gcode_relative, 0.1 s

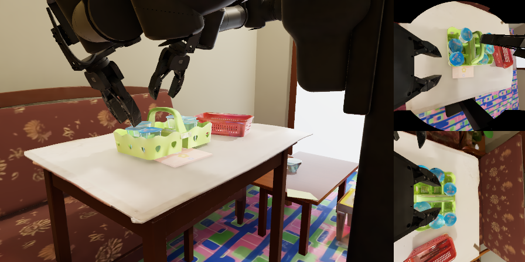R 438 122 173, 47 -1 -88, -3 -100 -1, 70. L 356 322 133, -4 -46 -89, -99 10 0, 61. Camera -240 762 272, 63 -74 -23, -77 -64 -1

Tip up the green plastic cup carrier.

T1 G91 G1 X-0.1 Y-0.3 Z-1.4 A0.0 B0.0 C0.0 S69.9
T2 G91 G1 X0.2 Y0.3 Z0.0 A-0.1 B-0.1 C0.0 S59.6
